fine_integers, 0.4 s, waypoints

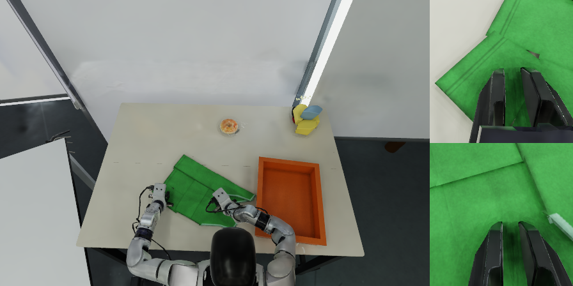R 332 55 14, 53 50 -69, 68 -73 0, 15. L 364 291 14, 79 -11 -60, -12 -99 1, 15. Camera -82 47 1122, 55 2 -84, 5 -100 0
33237,5487,1404,-24584,-9710,-10579,1479,36368,29063,1356,27467,-1616,13677,1490

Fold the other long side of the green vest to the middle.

29052,7188,612,-23577,-11657,-9739,1400,30231,31657,536,28164,-480,13240,1416
